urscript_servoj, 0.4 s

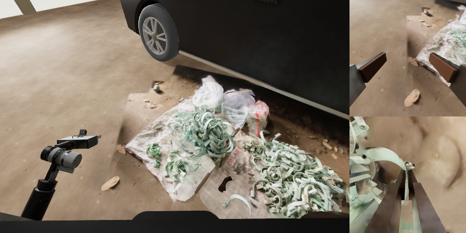R joints 87 -79 -10 -70 -1 73 14, 113 -874 54, -8 -16 -98, -100 7 7, 4. L joints -84 -86 107 -121 12 71 -18, 619 464 334, 72 0 -69, 1 -100 0, 74. Torso joints 184. Base. Camera 134 -1 1038, 67 0 -74, -1 -100 -1
servoj([1.5232, -1.3705, -0.1726, -1.2277, -0.0256, 1.2672, 0.2416]) # right
rq_move(241) # right
servoj([-1.4722, -1.5092, 1.8641, -2.1160, 0.2083, 1.2314, -0.3112]) # left
rq_move(0) # left
set_torso([0.184])
set_base([0.000, 0.000, 0.0000])

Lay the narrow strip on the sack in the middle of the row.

servoj([1.5021, -1.4440, -0.2908, -1.5201, 0.0064, 1.4707, 0.1802]) # right
rq_move(255) # right
set_base([0.000, 0.000, -0.0002])
